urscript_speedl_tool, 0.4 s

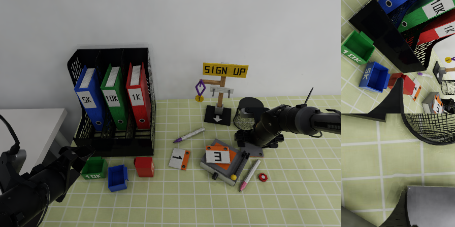R 254 579 368, 3 96 29, 100 -1 -7, 72. L -220 383 206, 21 55 80, 60 -72 34, 73. Camera 591, -3 74 67, 100 5 0

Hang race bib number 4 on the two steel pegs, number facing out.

speedl(in_tool([0.074, -0.052, -0.143, 0.30, 0.72, 0.10]), a=5) # right
rq_move(88) # right
speedl(in_tool([-0.167, 0.116, 0.024, 0.03, -1.04, -0.56]), a=5) # left
rq_move(64) # left
